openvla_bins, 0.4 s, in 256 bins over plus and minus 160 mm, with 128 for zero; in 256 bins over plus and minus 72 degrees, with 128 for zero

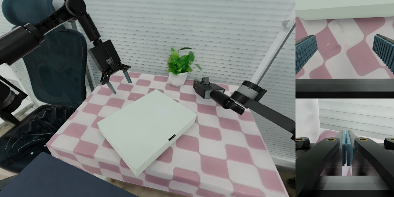R 276 -95 805, -7 -37 93, 100 -5 5, 1. L -115 -49 650, 39 80 45, -70 58 -42, 82. Base. Head 22 40. Camera 476, 1 -77 -64

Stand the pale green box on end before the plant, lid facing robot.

121 115 157 128 128 128 5 130 148 118 129 129 132 255 128 128 128 128 128
